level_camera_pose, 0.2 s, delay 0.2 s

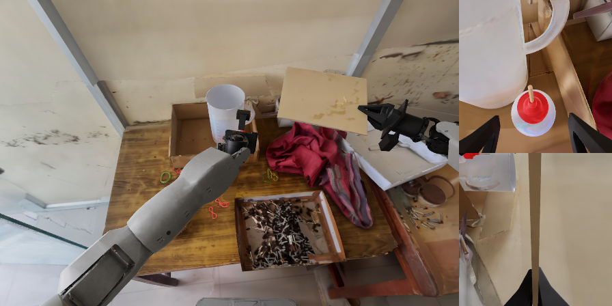R 376 482 470, -86 0 51, 0 -100 0, 4. L 36 661 506, 13 69 71, 98 0 -18, 61. Base. Head 0 57. Camera 783, -1 83 56, 100 2 0
R594620368414500551500400500004 L509665376513569571598500482061 B500500500 E500500

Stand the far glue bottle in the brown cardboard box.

R594620368414500551500400500000 L504651361512569571599500483068
